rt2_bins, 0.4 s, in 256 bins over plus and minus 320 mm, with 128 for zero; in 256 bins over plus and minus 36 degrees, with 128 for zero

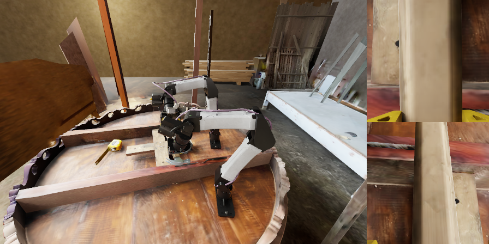R 279 -21 222, -16 76 -63, 93 32 15, 59. L 234 132 181, 28 -45 -85, -93 -33 -13, 31. Camera 149 713 663, 7 -87 -48, -100 -8 0

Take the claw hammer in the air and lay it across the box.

0 128 128 128 128 128 128 92 128 128 128 128 129 129 255
